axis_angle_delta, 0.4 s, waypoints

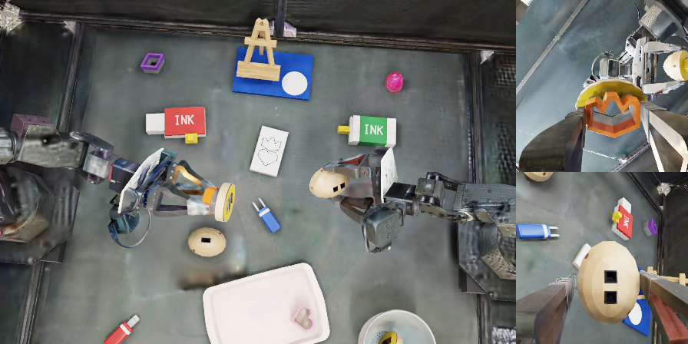R 67 -105 162, 18 86 -48, 68 25 69, 54. L 3 95 244, -29 -96 -5, 68 -17 -71, 44. Camera -149 16 1015, 25 1 -97, 7 -100 1

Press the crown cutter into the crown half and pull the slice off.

right position: -6.8 -5.5 -7.4; rotation: -0.82 0.49 0.29 30.4; gripper: 1.3
left position: 0.0 0.0 0.0; rotation: 0.47 -0.10 0.87 0.2; gripper: 0.0
